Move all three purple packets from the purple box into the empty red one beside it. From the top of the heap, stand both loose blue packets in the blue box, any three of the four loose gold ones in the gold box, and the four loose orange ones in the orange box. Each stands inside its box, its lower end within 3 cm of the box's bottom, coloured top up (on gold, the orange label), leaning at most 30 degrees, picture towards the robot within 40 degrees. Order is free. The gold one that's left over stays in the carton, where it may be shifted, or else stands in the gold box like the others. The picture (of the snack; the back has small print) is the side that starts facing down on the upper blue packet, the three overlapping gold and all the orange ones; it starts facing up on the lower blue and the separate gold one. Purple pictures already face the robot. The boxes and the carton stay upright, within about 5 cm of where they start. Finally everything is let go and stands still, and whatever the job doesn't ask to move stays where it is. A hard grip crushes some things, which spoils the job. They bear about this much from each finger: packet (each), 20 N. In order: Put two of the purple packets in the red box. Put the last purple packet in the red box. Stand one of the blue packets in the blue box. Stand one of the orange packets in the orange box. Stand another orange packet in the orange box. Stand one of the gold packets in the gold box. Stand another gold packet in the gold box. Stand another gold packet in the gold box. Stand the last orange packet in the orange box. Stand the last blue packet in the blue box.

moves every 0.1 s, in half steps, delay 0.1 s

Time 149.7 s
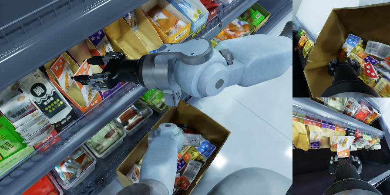C558 R455613341410534526469491405056e602606359 L541733353533583544491549414041e495612253

R463504561487478505500 L497480503520500505500
R469510552490488502500 L501482501520502502500
R474516525494492500500 L501482501520502502500
R481518526 L501482501521502503500
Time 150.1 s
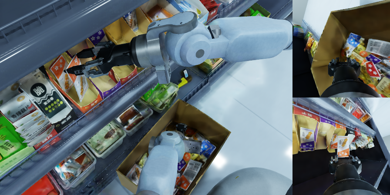C558 R448614349406534510484482403056e605602364 L540729355531577555489561421041e493612248

R488520519 L503482503523502502500
R492522515 L504480504523504502500
R494520516 L504486504513502501500
R494522516 L504492504
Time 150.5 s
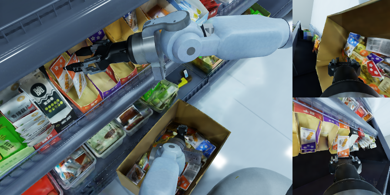C558 R446618353406533509484482403056e604601364 L540727354531569565487571431041e492613243

R481530515508506497500 L503494506
R468536514514512494500 L503494506
R461534510511518494500 L503494506
R464524519508522494500 L503494506
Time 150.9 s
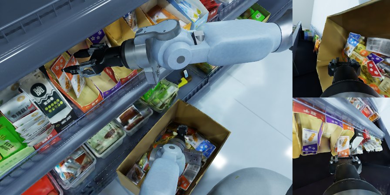C558 R442624357408535517477488403056e600602362 L540726354531569566486571431041e492613243

R472518515505516494500 L503494506
R478514512504512496500e464488489 L502494504
R483512519503512497500e469486493 L502496504
R484508512501510496500 L502496504
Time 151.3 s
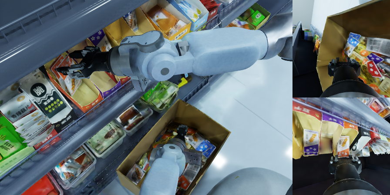C558 R437627361412537529466492406056e592602358 L540726354531569566487571431041e492613243

R487504505 L502496504
R489502503500504500500 L502496504
R490504508500506500500 L502498504e504506493
R490504508e482486499 L502498504e504506493
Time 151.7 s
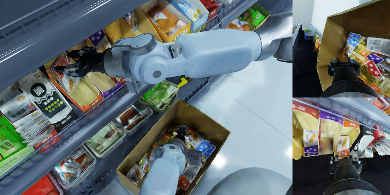C558 R435629363414538534461493408056e588601357 L540726355531569566487572431041e492613243

R489502506501504499500e482482502 L501498501
R491502510503506497500
R490502505
R493502499
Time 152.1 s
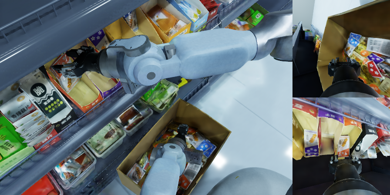C558 R433630364416539537458494410056e585599356 L540726355531568566487572432041e493614242

hold
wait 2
R500506497
R500510497
R501512499
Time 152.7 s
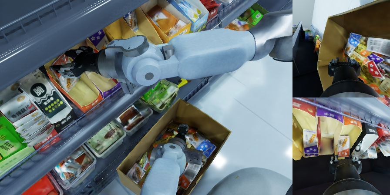C558 R432630365416539537457494410056e584599356 L540726355531568566487572432041e493614242

R501516499
R501520499
R500500500500500500500
R500500500
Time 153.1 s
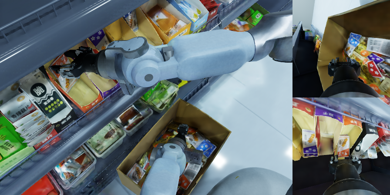C558 R432630364415538537458494410056e584599355 L540726355531568566487572432041e493614242

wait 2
R501508499
R503512500
R503516500
R503516500
R503520500
R500500500500500500500
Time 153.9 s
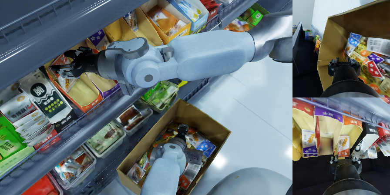C558 R432630365415537537458493410056e584599355 L540726355531568566487572432041e493614242

hold
hold
hold
R500504500500500500519 L499502499500500500494
R500502500500500500519 L498506496501500499494
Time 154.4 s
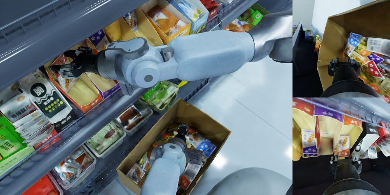C558 R432630365415537537458493410058e584599355 L540726355531568566487572432041e493614242

R499494501500500500515 L498508496501500499488
R497482503500500500505 L497508494503500500488
R495474506e494478513 L498508496503500500488
R492464506e492472515 L498506496503500500488
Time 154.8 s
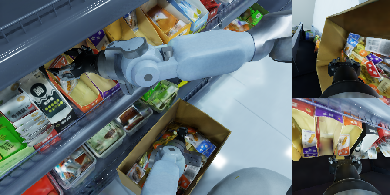C558 R432630365415538537458493410075e584599356 L540727354532567567487573433028e493614241

R517468494 L499504499500500500488
R543474480 L499502499500500500488
R572482460 L499500501500500500491
R588482445 L500498503500500500494
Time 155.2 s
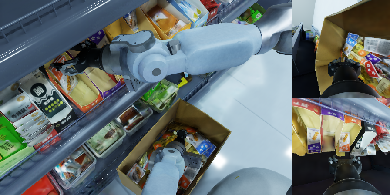C558 R437625364416538538457494410075e588597360 L540728353532567567487573433017e494615241

R596486439499494499500 L500498503500500500494
R596490439498490496500 L500498503500500500495
R600506456499478483500 L500498503500500500505
R603520464499468472500
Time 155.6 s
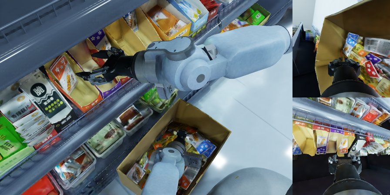C558 R457625354416542534461496408075e603599365 L540728353532567567487573433016e494615241

R604518481497470468500
R602514480494470465500
R600514485491474462500e552416547
R599514493490480461500e539408543
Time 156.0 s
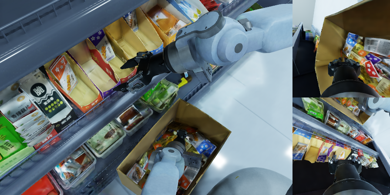C558 R480632349425565513481499402075e618590374 L540728353532567567487573433016e493614241

R595516497487484458500
R592520500482488457500
R587522511482496457500
R585524529485500457500
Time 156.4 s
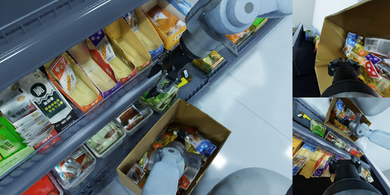C558 R501638345449586495491489401075e622568381 L540728353532567567487573433015e493614241

R581528533482506457500e463314499
R580532540482512457500e441316476
R580538551485520460500
R584546560488524460500
